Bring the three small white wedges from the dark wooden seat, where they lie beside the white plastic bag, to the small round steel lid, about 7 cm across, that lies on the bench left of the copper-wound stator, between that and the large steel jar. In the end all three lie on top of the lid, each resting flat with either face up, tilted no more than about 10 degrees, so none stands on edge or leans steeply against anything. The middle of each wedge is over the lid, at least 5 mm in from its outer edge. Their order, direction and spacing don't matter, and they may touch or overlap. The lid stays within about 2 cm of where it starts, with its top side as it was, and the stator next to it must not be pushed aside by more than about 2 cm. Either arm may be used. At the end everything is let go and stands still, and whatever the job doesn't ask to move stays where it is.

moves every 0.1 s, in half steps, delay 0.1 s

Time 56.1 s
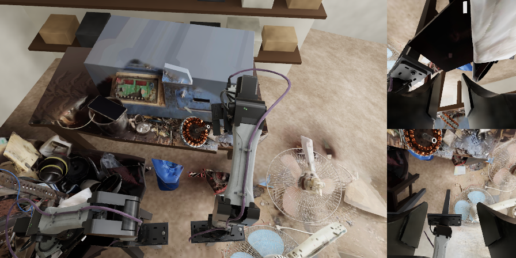C560 R533671349496588547600501506087 L404730279498600498419499559036

L508518494513376494500
L503532479520404495500
L497540470525426497500
L487542473526440503500
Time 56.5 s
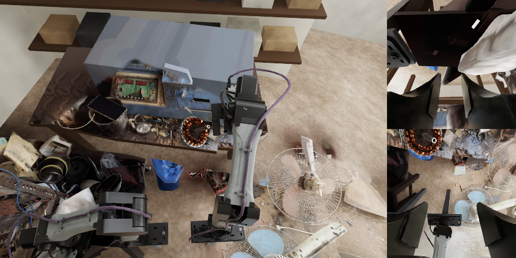C560 R533671349496588547600501506087 L404732276498600501400498503036

L478542482528450507500
L475544485528454507500
L475544490528454507500
L473544491529454508500
